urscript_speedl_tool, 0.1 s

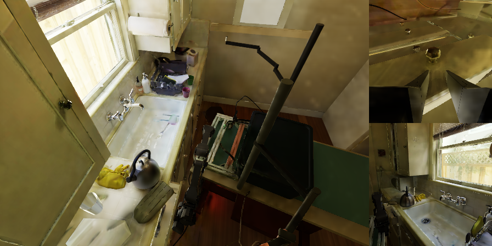R -58 1183 274, -50 81 -31, -19 -45 -87, 27. Camera 1250, 0 73 68, 100 0 0

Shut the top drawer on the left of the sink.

speedl(in_tool([-0.031, 0.003, 0.016, 0.00, 0.00, 0.00]), a=5)
rq_move(175)
